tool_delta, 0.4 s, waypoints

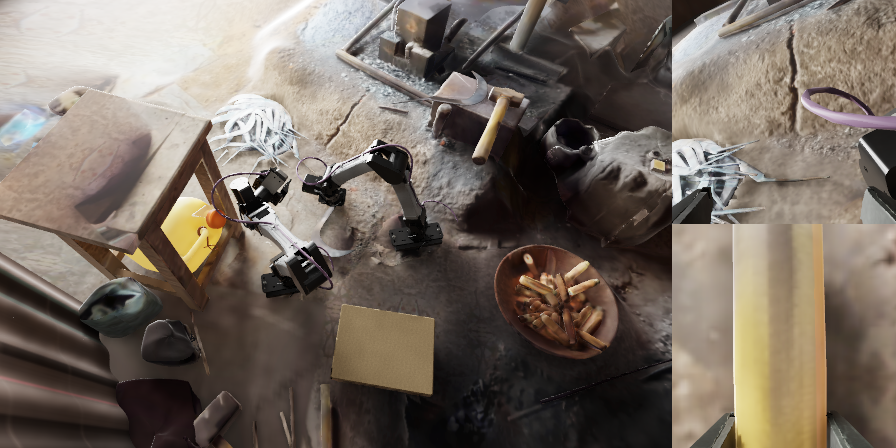R -4 1267 896, 9 90 43, 99 -2 -17, 32. L -182 1012 810, 48 14 86, 77 39 -50, 58. Camera 1280, 0 85 52, 100 0 0

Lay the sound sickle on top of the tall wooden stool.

R546500434510504477468 L500500500500500500499
